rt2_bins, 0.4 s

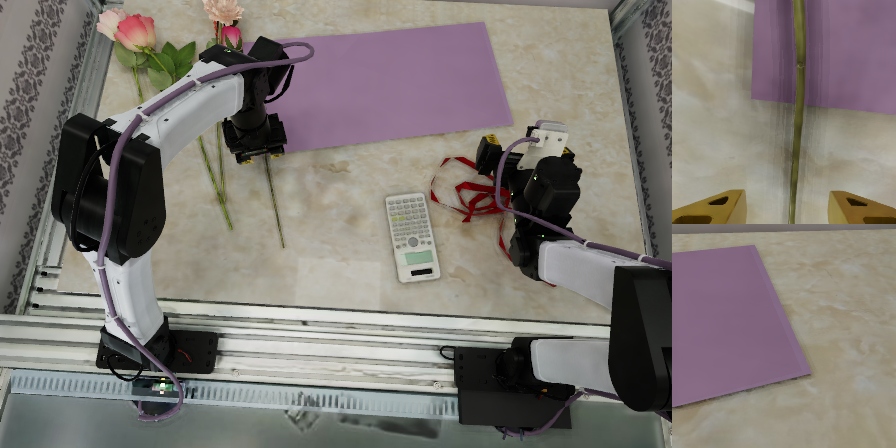R 387 -309 103, 93 -9 -36, -10 -100 1, 93. L 362 160 52, -2 1 -100, 30 -95 -1, 31. Camera 10 5 796, 29 1 -96, 6 -100 1

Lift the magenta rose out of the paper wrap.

0 128 128 128 128 128 128 0 129 128 120 128 129 125 172
